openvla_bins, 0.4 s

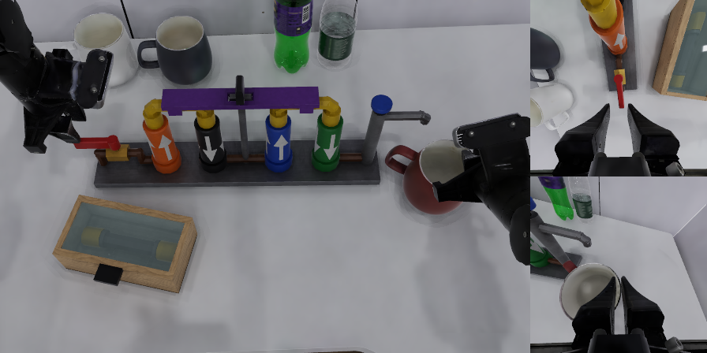R 282 -26 728, -1 -39 92, 96 -25 -10, 8. L -268 -71 750, 11 40 91, -10 91 -39, 27. Camera 719, -2 -50 -86

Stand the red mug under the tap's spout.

122 110 142 129 131 131 0 128 128 128 128 128 128 72
